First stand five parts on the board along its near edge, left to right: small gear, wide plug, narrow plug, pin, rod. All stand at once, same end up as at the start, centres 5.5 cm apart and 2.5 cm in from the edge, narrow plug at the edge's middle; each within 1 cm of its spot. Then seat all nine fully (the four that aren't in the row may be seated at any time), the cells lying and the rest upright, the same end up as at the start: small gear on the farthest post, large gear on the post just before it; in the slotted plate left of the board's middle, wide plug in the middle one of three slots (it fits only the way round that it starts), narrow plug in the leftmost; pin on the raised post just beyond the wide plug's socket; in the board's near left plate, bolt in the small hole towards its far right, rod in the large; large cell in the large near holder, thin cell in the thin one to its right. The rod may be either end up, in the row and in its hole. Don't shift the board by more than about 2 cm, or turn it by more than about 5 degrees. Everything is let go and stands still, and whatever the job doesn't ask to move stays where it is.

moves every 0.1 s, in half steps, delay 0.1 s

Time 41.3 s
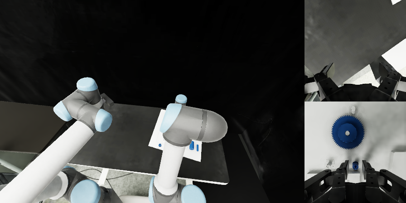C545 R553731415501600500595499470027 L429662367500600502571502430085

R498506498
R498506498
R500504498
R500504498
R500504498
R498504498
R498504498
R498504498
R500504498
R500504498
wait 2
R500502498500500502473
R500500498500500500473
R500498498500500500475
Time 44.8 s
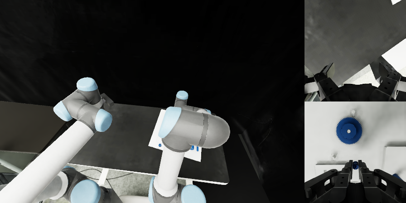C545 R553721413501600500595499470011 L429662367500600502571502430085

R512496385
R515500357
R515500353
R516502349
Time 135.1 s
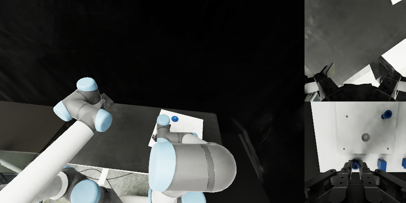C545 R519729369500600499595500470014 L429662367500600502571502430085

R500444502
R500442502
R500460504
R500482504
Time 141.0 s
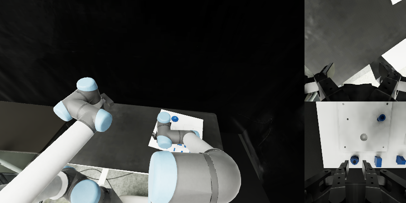C545 R519724369500600500595500470028 L429662367500600502571502430085

hold
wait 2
R498510502
R500522502
R500526500
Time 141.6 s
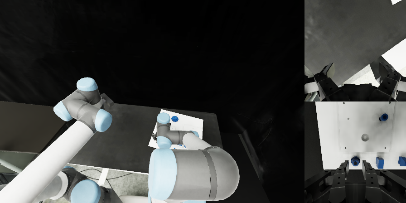C545 R519726369500600500595500470028 L429662367500600502571502430085

R500524498
R500514498
R500508498
hold
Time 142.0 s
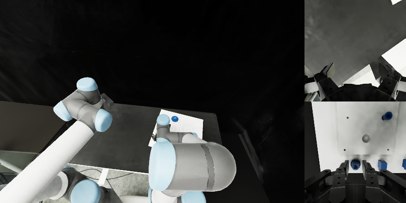C545 R519729369500600500595500470028 L429662367500600502571502430085

hold
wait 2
R500500500500500500473
R500498500500500500473
R500498500500500500475
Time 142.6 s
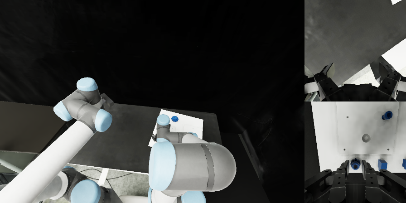C545 R519729369500600500595500470019 L429662367500600502571502430085

R500498500500500500487
R500480500500500500487
R500460502500500500487
R500444502
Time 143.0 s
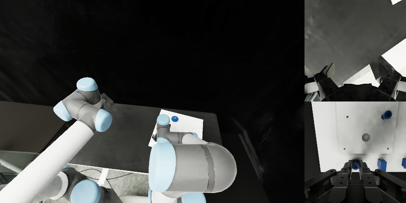C545 R519729369500600499595500470014 L429662367500600502571502430085

R500442504
R500462504
R500480504
R500496504
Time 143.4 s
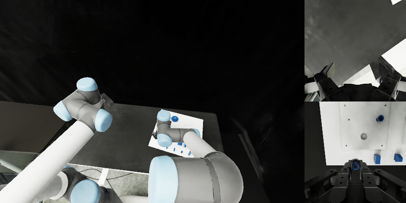C545 R519720369500600499595500470014 L429662367500600502571502430085

R500496502
R500496502
R500496502
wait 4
R500516502
R500532500
R500548500
R500550498
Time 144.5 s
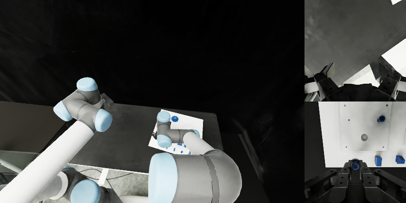C545 R519723369500600500595500470014 L429662367500600502571502430085

R500540498
R498526496
R498512496
R500508496
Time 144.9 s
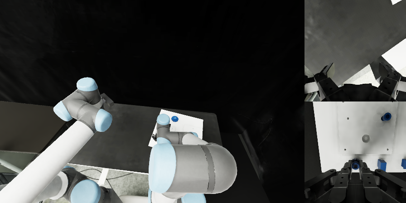C545 R519728369500600500595500470014 L429662367500600502571502430085

R500506496
R500506496
R500504496
R500504496
R500504496
R500504498
R500504498
R500504498
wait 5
R500500498500500500514
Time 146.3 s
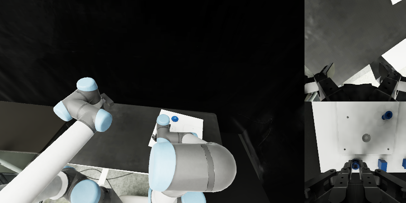C545 R519729369500600500595500470014 L429662367500600502571502430085

R500500500500500500514
R500482500500500500514
R502464500500500500505
R527430492
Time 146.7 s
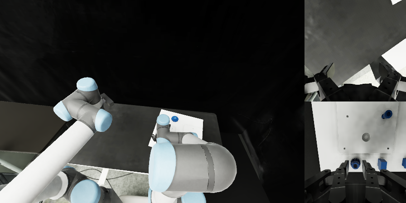C545 R519729369500600499595500470028 L429662367500600502571502430085

R551412487
R593416476
R615438470
R636464462
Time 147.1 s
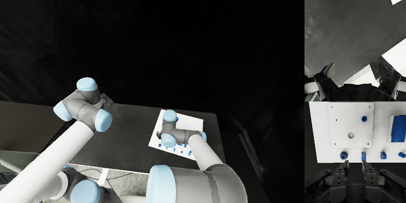C545 R529715365500600499595500470028 L429662367500600502571502430085

R636476460
R638490458
R638498458
R620514463
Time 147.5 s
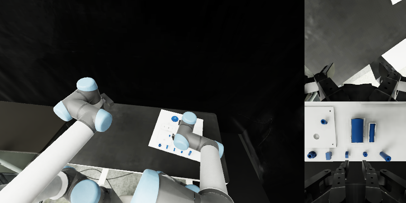C545 R554711358500600499595500470028 L429662367500600502571502430085

R601526467
R560534479
R533536489
R506522497
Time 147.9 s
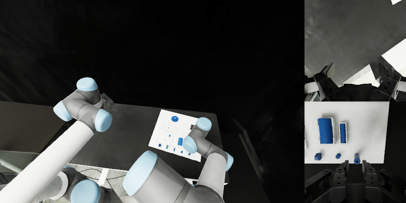C545 R570715353500600500595500470028 L429662367500600502571502430085

R502510498
hold
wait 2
R488482503
R475466508
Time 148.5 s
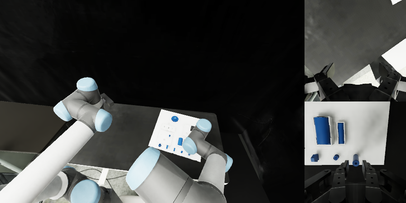C545 R571718353500600499595500470028 L429662367500600502571502430085

R428462524
R390468536
R357482547
R353492549
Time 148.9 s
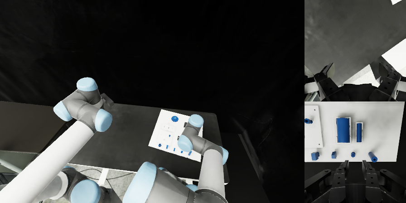C545 R560713356500600499595500470028 L429662367500600502571502430085

R349510549
R349518549
R370540543
R390556536
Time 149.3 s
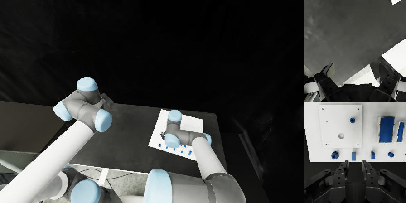C545 R530715365500600499595500470028 L429662367500600502571502430085

R438560521
R469550513
R493526505
R496510504
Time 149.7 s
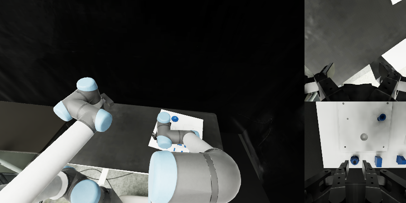C545 R519724369500600499595500470028 L429662367500600502571502430085

hold
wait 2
R500510500
R500522498
R500526498
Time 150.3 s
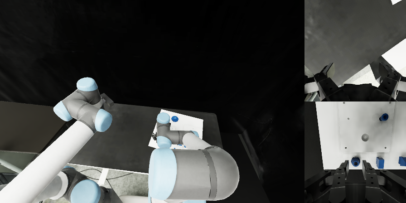C545 R519726369500600500595500470028 L429662367500600502571502430085

R500522498
R500512500
R500508498
hold
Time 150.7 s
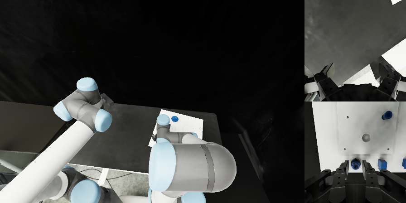C545 R519729369500600500595500470028 L429662367500600502571502430085

hold
R500500500500500500473
R500500500500500500473
R500498500500500500475
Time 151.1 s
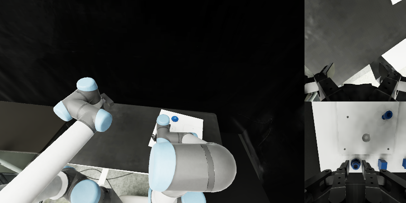C545 R519729369500600500595500470019 L429662367500600502571502430085

R500500498500500500487
R500480500500500500487
R500462500500500500487
R500446500
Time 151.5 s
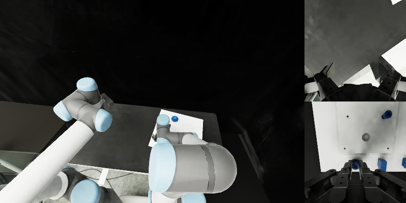C545 R519728369500600499595500470014 L429662367500600502571502430085

R500444500
R500462502
R500480504
R500496502
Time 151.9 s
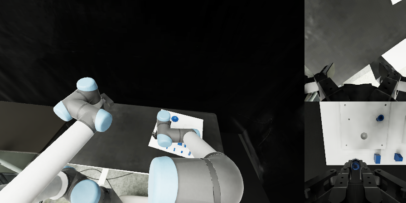C545 R519720369500600499595500470014 L429662367500600502571502430085

R500496502
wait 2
R500514502
R500532502
R500546500
R500548498
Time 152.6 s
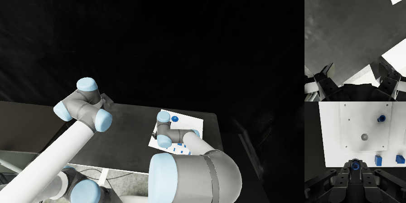C545 R519723369500600500595500470014 L429662367500600502571502430085

R500538498
R500526498
R500512498
R500508496
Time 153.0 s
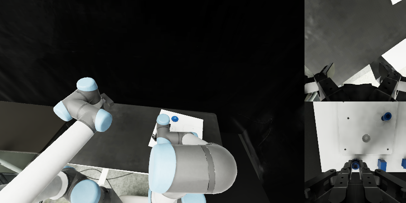C545 R519728369500600500595500470014 L429662367500600502571502430085

R500504496
R500504498
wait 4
R500502498500500500514
R500500498500500500514
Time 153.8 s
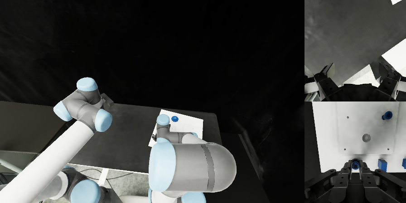C545 R519729369500600500595500470014 L429662367500600502571502430085

R502482498500500500514
R502464500500500500505
R527432492
R551414487
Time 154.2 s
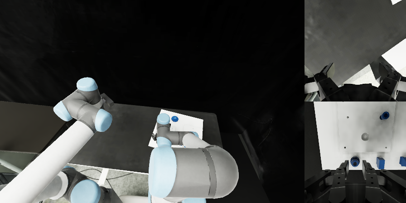C545 R519725368500600499595500470028 L429662367500600502571502430085

R595420474
R617438468
R636466460
R636476460
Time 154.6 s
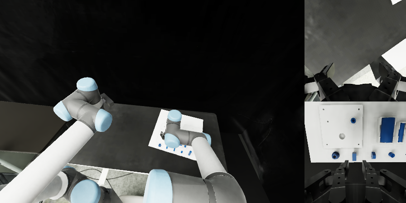C545 R536713364500600499595500470028 L429662367500600502571502430085

R636494458
R636500456
R620516461
R603526467
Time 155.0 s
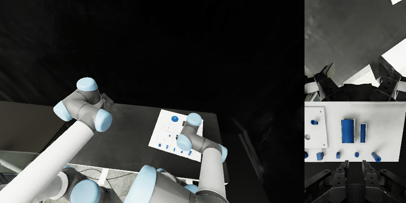C545 R560712356500600500595500470028 L429662367500600502571502430085

R560536479
R531536487
R507524495
R502510498
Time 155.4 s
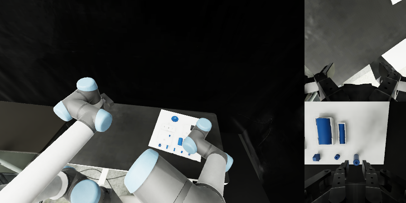C545 R571716353500600500595500470028 L429662367500600502571502430085

R500502498
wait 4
R488484503
R475468508
R428462524
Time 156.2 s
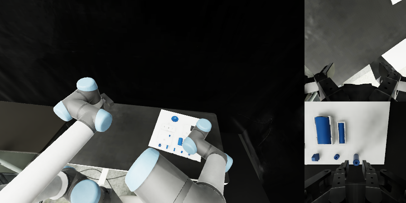C545 R570717353500600500595500470028 L429662367500600502571502430085

R390468536
R355482547
R351492549
R347510549
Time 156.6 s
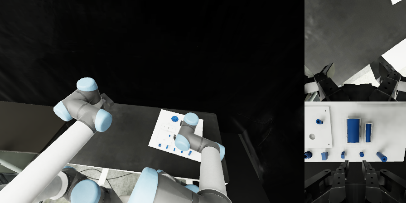C545 R550712359500600500595500470028 L429662367500600502571502430085

R349518549
R370542543
R390558536
R438560521
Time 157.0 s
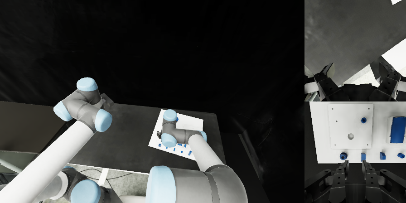C545 R527715366500600500595500470028 L429662367500600502571502430085

R469550511
R494526503
R496512502
hold
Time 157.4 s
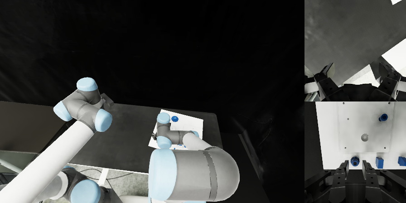C545 R519725369500600500595500470028 L429662367500600502571502430085

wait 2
R498510500
R498522500
R498526498
R500522498
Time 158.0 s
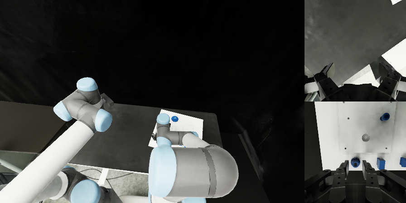C545 R519727369500600500595500470028 L429662367500600502571502430085

R500512498
R500508500
hold
hold
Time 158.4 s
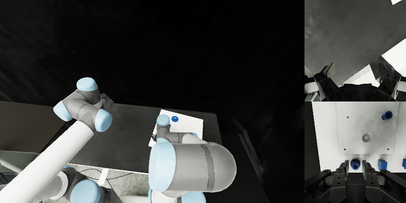C545 R519729369500600500595500470028 L429662367500600502571502430085

hold
hold
R498500498500500500473
R498498498500500500473
R500498500500500500474
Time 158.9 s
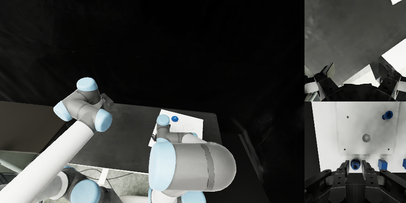C545 R518729369500600500595500470020 L429662367500600502571502430085

R500498500500500500487
R500478500500500500487
R500460500500500500487
R500444502
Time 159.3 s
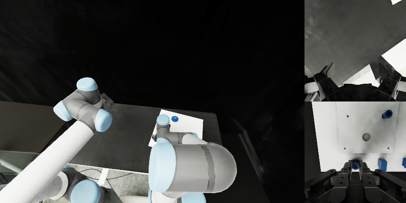C545 R518728369500600499595500470014 L429662367500600502571502430085

R500442504
R500460504
R500480504
R500496502
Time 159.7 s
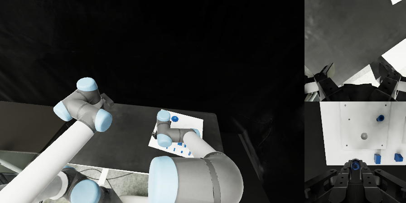C545 R518720369500600499595500470014 L429662367500600502571502430085

R500496502
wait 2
R500514500
R502532500
R502546500
R502550500
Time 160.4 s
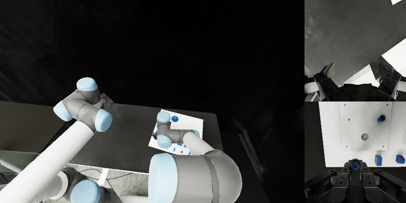C545 R518722369500600500595500470014 L429662367500600502571502430085

R500538498
R500528496
R500512496
R500508496
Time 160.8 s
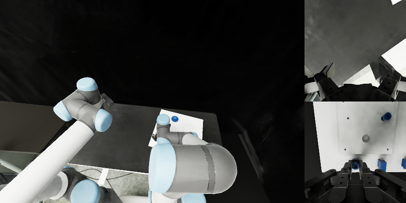C545 R519729369500600500595500470014 L429662367500600502571502430085

R500504498
R500504498
hold
hold
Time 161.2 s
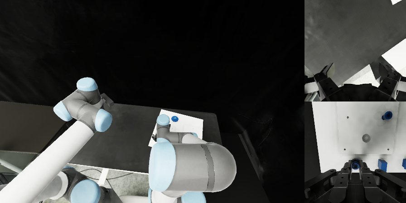C545 R519729369500600500595500470014 L429662367500600502571502430085

hold
R500500498500500500514
R500500498500500500514
R500482500500500500514
R502464500500500500505
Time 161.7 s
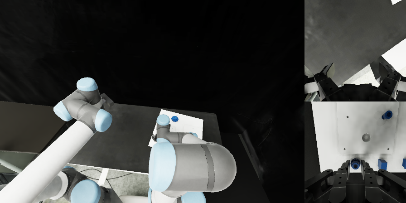C545 R519729369500600500595500470025 L429662367500600502571502430085

R527432492
R553412487
R593418476
R615438470
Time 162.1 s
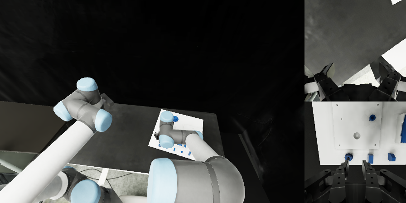C545 R525718367500600499595500470028 L429662367500600502571502430085

R634464462
R636476458
R638492456
R636498456
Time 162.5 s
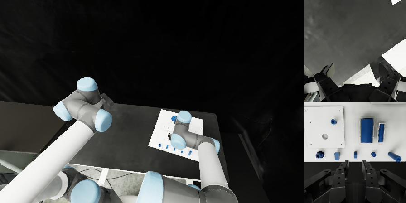C545 R548711360500600500595500470028 L429662367500600502571502430085

R620514463
R601526467
R560536481
R533536489
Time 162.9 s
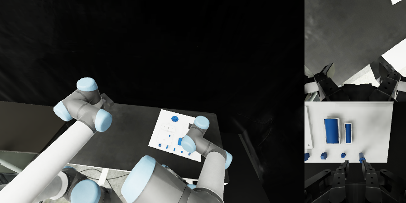C545 R569714354500600500595500470028 L429662367500600502571502430085

R506522497
R504510496
hold
hold
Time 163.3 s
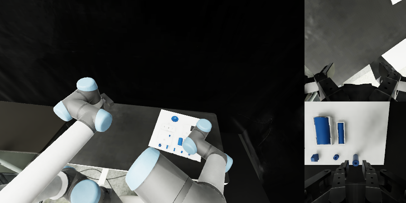C545 R571718353500600500595500470028 L429662367500600502571502430085

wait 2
R488484505
R475468508
R428462524
R390468534
R355482547
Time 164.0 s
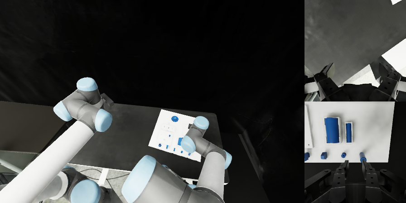C545 R563713355500600499595500470028 L429662367500600502571502430085

R351492549
R347508551
R349518549
R370540543
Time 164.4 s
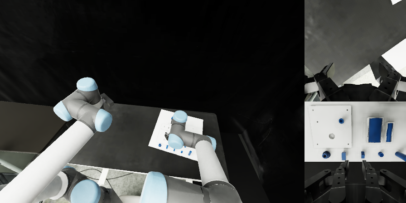C545 R536713363500600499595500470028 L429662367500600502571502430085

R390558536
R438560523
R469550511
R496526504
